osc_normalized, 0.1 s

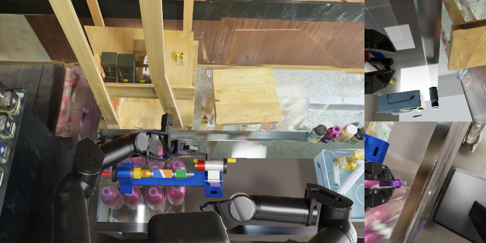R 205 -86 67, 16 7 -98, -41 91 0, 10. L 460 -101 58, 7 -87 -50, -15 -50 85, 33. Camera 52 12 1342, 39 -1 -92, 2 -100 2

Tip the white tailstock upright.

[0.000, 0.000, 0.000, 0.000, 0.000, 0.000, 1.00, -0.006, -0.007, -0.003, 0.000, 0.000, 0.000, 0.37]
